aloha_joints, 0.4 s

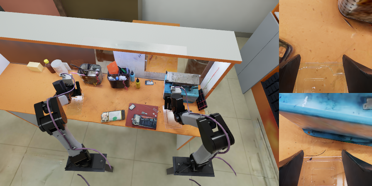R joints 20 99 38 24 13 9, 391 -202 34, 81 6 -58, 7 -100 0, 65. L joints 26 115 62 16 16 11, 466 494 39, 82 10 -57, 12 -99 1, 73. Camera -81 -6 955, 51 2 -86, 4 -100 -1
[0.449, 2.003, 1.082, 0.287, 0.273, 0.190, 0.84, 0.352, 1.721, 0.658, 0.425, 0.227, 0.160, 0.74]

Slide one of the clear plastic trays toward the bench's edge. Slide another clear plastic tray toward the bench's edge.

[0.457, 2.022, 1.080, 0.306, 0.288, 0.199, 0.82, 0.353, 1.722, 0.658, 0.427, 0.230, 0.162, 0.74]
